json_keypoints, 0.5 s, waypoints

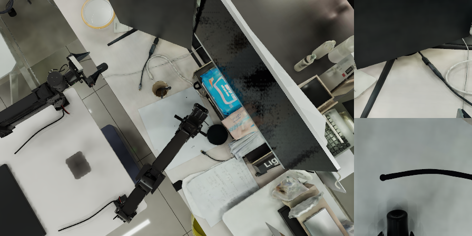R 464 -135 20, 17 8 -98, 40 -92 0, 16. L 246 324 152, 99 11 -12, 10 -99 -2, 88. Camera 340 -213 1463, 6 10 -99, 84 -55 -1
{"right": {"points": [443.1, -144.3, 137.8, 456.7, -118.7, 20.0, 470.8, -151.5, 19.9]}, "left": {"points": [127.2, 311.2, 166.9, 251.3, 270.4, 151.4, 240.0, 377.6, 153.3]}}

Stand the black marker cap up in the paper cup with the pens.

{"right": {"points": [394.4, -113.6, 210.9, 426.5, -88.3, 97.6, 434.5, -106.7, 97.6]}, "left": {"points": [127.2, 311.3, 166.9, 251.3, 270.5, 151.4, 240.0, 377.7, 153.4]}}
